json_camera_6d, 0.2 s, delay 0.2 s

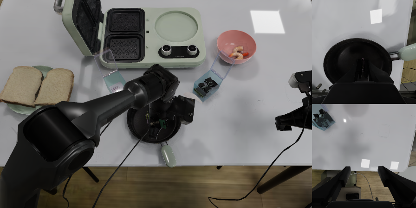R 346 44 587, 6 26 96, 99 -11 -3, 70. L 9 54 720, -1 48 88, -23 86 -47, 3. Camera 680, 0 -47 -88
{"right": {"position": [0.346, 0.044, 0.587], "rotation": [-0.101, -0.958, 0.268, 0.993, -0.113, -0.032], "gripper": 0.070}, "left": {"position": [0.009, 0.054, 0.720], "rotation": [0.973, 0.207, -0.097, -0.229, 0.855, -0.465], "gripper": 0.003}}

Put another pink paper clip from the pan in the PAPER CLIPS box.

{"right": {"position": [0.347, 0.044, 0.587], "rotation": [-0.101, -0.958, 0.268, 0.993, -0.113, -0.032], "gripper": 0.070}, "left": {"position": [-0.026, 0.002, 0.689], "rotation": [0.999, 0.028, 0.039, -0.012, 0.931, -0.366], "gripper": 0.000}}
